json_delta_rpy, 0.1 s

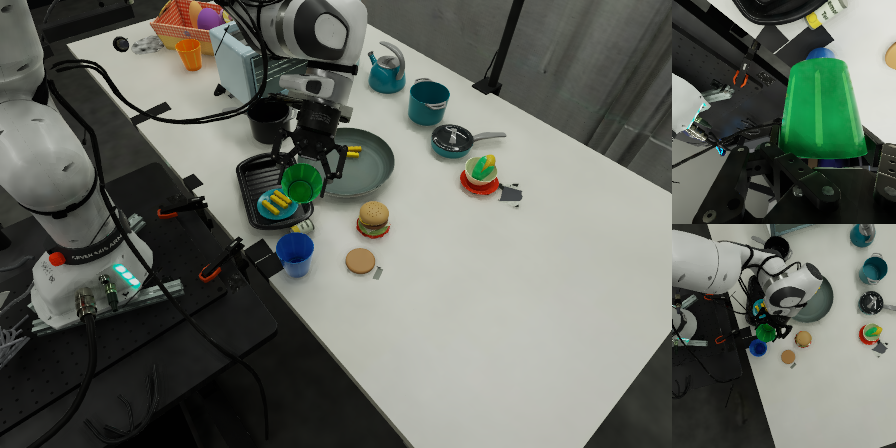R 348 -159 188, -59 -31 -74, 64 -74 -20, 78. Camera 44 -638 791, 39 48 -78, 78 -63 0

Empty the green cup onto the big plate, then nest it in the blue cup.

{"arm": {"position": {"x": -7.8, "y": -5.4, "z": -3.1}, "rotation": {"roll": -3.4, "pitch": 1.8, "yaw": -1.3}, "grip": 0.43}}
